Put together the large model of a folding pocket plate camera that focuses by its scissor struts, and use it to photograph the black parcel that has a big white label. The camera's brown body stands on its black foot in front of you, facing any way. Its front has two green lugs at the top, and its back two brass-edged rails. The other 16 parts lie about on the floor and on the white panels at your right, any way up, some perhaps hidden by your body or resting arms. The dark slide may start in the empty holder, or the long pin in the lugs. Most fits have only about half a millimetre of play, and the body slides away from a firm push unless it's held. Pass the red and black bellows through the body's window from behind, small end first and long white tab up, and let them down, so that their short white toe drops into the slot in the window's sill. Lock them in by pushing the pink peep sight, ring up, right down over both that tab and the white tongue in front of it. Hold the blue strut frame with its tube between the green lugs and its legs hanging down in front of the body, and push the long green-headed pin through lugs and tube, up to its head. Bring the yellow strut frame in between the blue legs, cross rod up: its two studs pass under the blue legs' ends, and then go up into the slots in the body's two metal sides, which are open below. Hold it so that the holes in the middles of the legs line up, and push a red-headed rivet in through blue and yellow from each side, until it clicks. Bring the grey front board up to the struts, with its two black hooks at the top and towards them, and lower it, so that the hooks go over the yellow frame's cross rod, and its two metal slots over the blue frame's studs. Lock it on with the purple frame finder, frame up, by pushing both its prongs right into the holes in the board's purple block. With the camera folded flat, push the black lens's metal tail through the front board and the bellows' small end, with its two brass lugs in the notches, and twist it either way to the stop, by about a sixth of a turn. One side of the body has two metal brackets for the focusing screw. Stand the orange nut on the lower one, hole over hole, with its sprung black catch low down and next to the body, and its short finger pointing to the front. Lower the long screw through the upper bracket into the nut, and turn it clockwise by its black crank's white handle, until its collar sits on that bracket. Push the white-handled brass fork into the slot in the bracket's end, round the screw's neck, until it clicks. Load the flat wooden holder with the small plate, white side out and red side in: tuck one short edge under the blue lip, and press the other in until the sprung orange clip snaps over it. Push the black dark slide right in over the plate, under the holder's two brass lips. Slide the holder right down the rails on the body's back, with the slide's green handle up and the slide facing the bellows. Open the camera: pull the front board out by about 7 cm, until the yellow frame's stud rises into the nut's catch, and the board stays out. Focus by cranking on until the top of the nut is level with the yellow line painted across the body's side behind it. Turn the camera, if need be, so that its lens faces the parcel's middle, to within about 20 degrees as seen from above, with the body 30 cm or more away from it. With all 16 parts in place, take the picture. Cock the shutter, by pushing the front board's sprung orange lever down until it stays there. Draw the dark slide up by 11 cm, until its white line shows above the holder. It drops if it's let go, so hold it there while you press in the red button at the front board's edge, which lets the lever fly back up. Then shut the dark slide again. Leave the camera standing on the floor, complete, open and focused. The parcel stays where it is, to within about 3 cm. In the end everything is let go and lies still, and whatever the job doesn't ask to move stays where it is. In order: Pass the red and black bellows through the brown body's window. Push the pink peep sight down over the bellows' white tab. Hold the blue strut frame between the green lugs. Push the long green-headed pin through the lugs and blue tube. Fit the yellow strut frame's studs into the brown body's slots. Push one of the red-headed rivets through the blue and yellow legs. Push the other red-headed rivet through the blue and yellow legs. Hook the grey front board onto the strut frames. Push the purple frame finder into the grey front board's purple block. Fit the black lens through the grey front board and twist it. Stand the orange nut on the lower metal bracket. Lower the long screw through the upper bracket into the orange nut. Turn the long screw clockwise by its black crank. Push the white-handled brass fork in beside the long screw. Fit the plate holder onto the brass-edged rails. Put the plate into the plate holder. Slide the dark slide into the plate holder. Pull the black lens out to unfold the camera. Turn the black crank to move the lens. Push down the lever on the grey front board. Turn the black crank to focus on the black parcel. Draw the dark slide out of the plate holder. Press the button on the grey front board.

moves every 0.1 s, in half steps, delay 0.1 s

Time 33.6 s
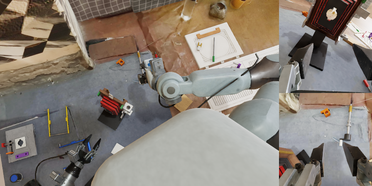C573 R501736345472584546594514532031e613658312 L445764275551519584580455461061e447686158

R537520520496514498500
R541518521498514499500
R551526523496520498500
R566532529495524496500
R544522520496514498500
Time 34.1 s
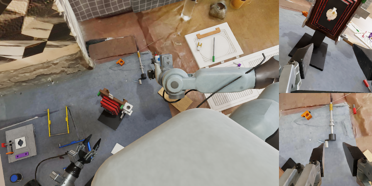C573 R513742351481586547598514515031e617655310 L445764275551519584580455461061e447686158

R546522519496514498500e515498485
R556526521496520498500e516500481
R568532524497522497500
R546522514497514497500
R547522513497514497500
